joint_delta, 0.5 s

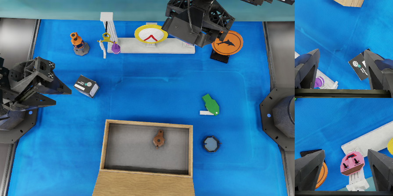R joints -29 8 -3 5 86 -91, 177 -110 200, -9 2 -100, 48 88 -3, 53. L joints 12 -46 51 -17 52 91, 2 219 206, -10 -57 -81, -33 79 -51, 55. Camera -137 -2 687, 28 1 -96, 2 -100 -1

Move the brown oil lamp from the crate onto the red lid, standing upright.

R651497585555409559499 L500500500500500500501
